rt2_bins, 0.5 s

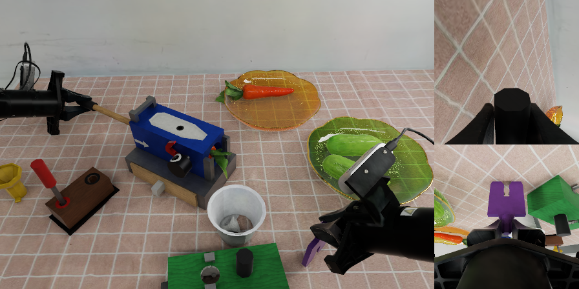R 253 -130 104, 49 45 -75, -69 73 -1, 15. L 617 349 70, 64 -59 -49, 43 -27 87, 20. Camera 13 19 529, 70 1 -71, -1 -100 -3

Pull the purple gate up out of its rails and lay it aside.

0 128 128 124 128 128 128 255 128 128 128 128 128 128 255
